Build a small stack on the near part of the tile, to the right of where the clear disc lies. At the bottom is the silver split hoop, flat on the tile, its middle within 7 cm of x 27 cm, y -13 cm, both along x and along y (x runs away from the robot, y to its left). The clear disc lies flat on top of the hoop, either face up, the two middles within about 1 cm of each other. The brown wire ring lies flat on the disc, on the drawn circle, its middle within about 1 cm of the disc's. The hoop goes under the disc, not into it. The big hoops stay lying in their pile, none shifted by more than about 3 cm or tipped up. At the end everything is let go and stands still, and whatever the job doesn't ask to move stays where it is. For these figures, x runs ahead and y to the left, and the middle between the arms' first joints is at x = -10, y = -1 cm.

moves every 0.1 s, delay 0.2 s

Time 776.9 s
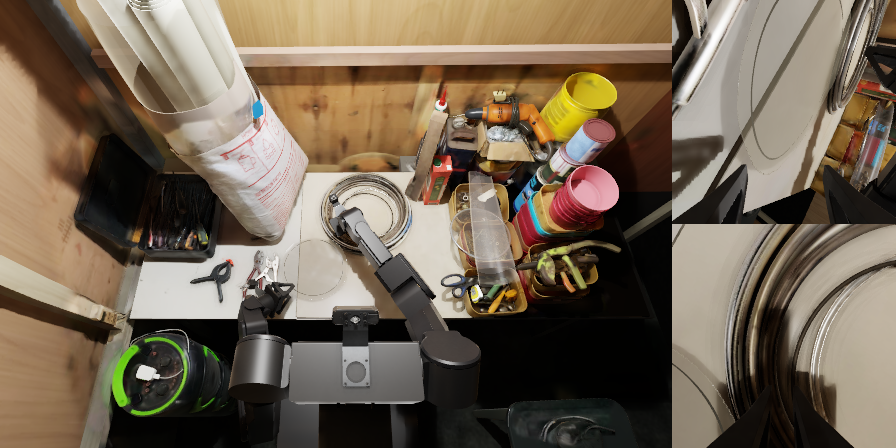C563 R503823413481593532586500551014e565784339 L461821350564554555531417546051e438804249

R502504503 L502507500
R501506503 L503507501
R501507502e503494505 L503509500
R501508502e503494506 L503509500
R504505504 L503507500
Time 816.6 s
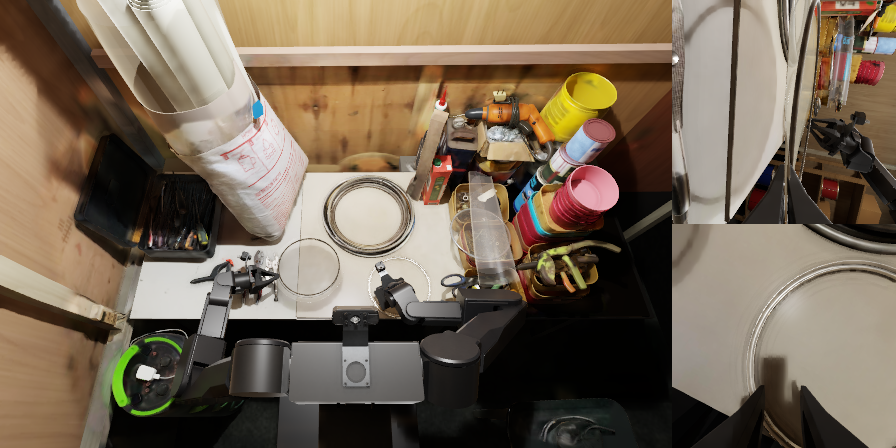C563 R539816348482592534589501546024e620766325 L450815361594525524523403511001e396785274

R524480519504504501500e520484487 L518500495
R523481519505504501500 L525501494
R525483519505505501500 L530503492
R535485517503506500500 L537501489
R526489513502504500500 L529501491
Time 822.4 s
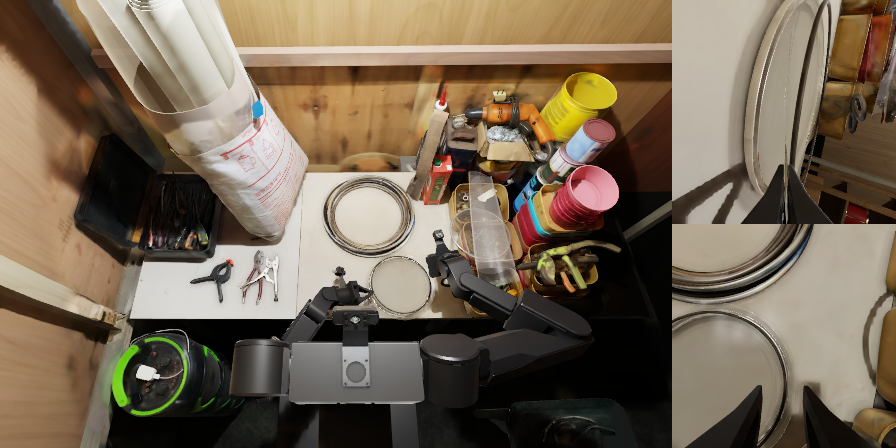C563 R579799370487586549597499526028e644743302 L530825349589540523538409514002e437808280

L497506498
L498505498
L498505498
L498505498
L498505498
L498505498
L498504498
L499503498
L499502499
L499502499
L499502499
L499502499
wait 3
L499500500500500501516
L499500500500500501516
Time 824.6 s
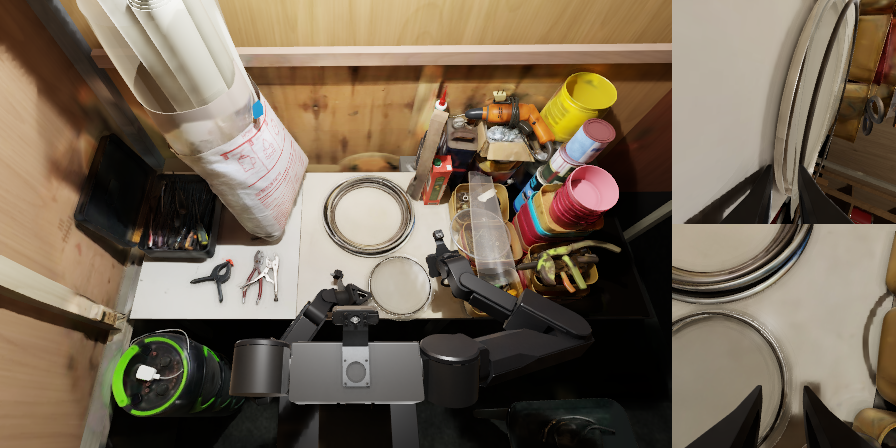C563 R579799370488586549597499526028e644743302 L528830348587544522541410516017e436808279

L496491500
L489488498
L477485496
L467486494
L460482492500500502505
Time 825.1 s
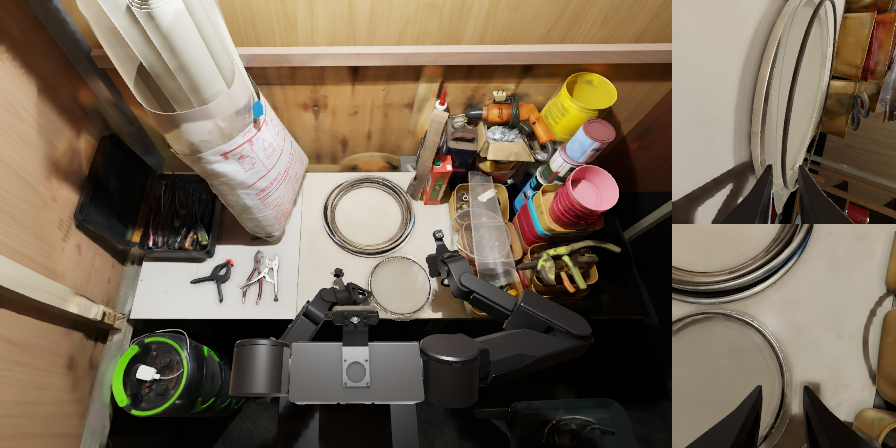C563 R579799370488586549597499526028e644743302 L527824348589541522538409515017e434807278

L459476490500500501504
L458469492502499500507
L458469491502499501506
L475480494
L490491498e495497494
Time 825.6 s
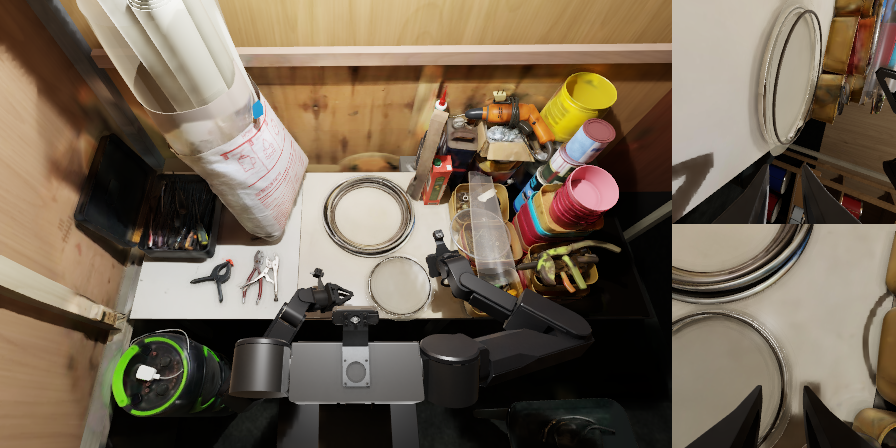C563 R579799370488586549597499526028e644743302 L508813343588542521539409517025e422803273

L498500499
L499503500
L499502500
L500502500
hold
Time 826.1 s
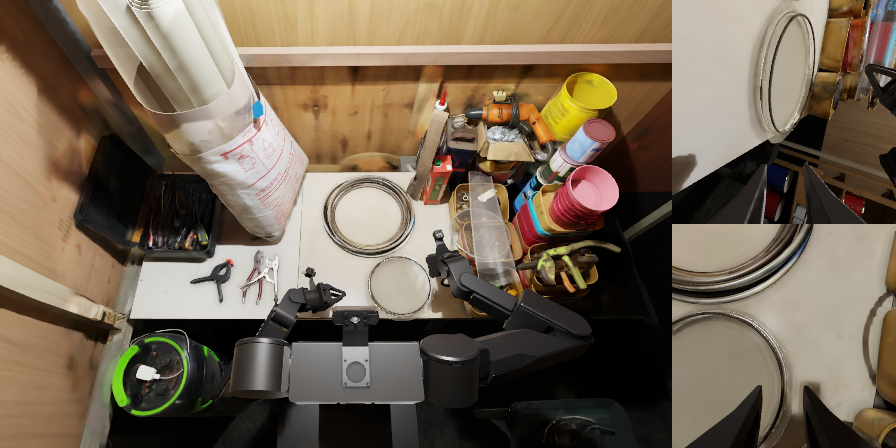C563 R579799370488586549597499526028e644743302 L505810343588542522540410515025e418801271

hold
hold
hold
hold
hold
hold
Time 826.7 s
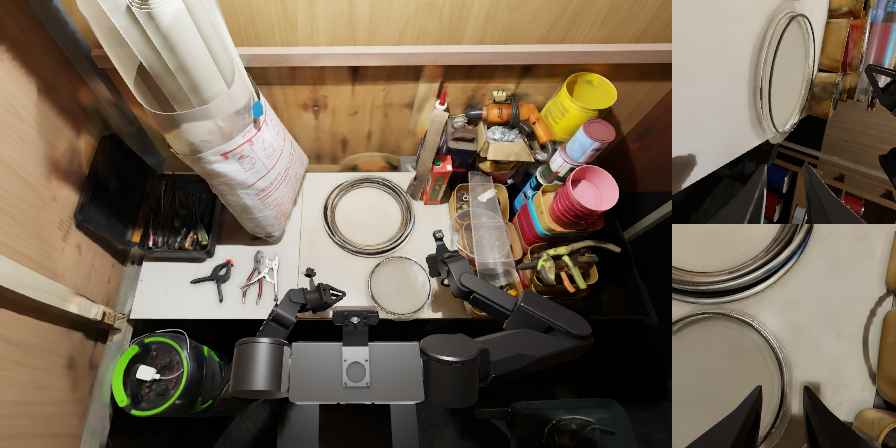C563 R579799370488586549597499526028e644743302 L505810343588542522540409515025e419801271

hold
hold
hold
hold
hold
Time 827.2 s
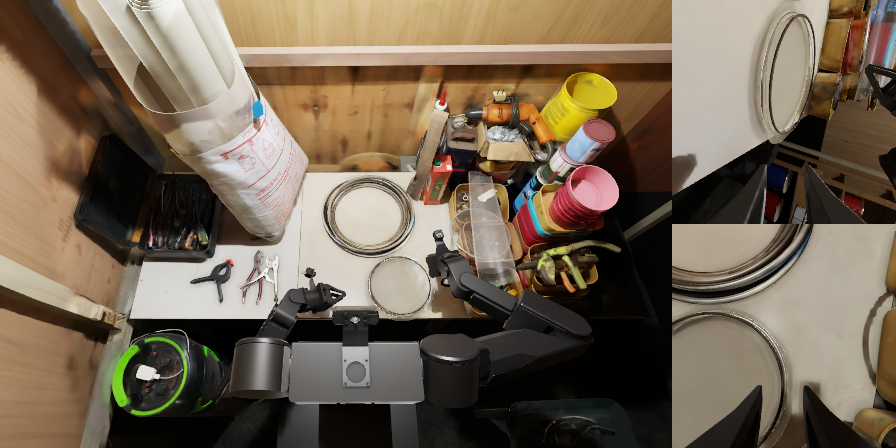C563 R579799370488586549597499526028e644743302 L505811343588542522540410515025e419801271

hold
hold
hold
hold
hold
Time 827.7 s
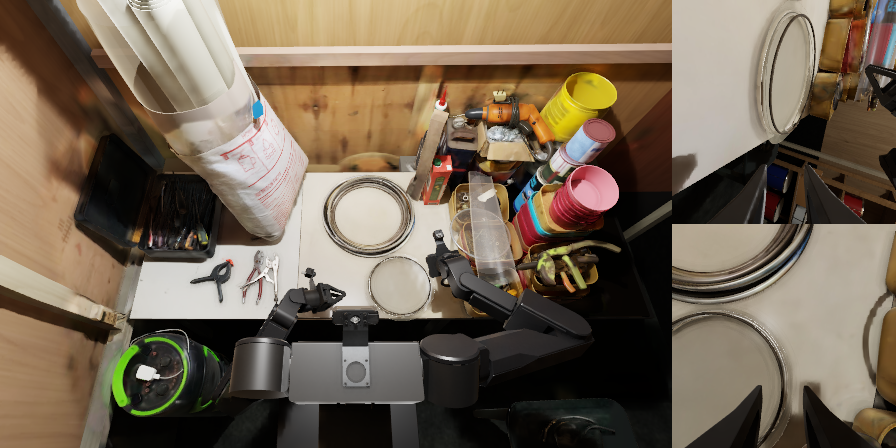C563 R579799370488586549597499526028e644743302 L505811343588542522540410515025e419801271

done
